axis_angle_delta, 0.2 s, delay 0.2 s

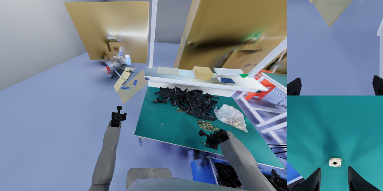R 332 -489 23, -1 0 -100, 74 -67 0, 33. L 595 305 83, 78 11 -62, 1 -99 -17, 89. Base. Camera 157 60 817, 69 0 -72, 0 -100 0

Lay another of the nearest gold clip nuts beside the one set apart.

right position: 0.1 0.5 -0.4; rotation: 0.87 -0.25 0.43 0.5; gripper: 3.4
left position: 0.0 0.0 0.0; gripper: 8.9
base: 0.0 0.0 0.0
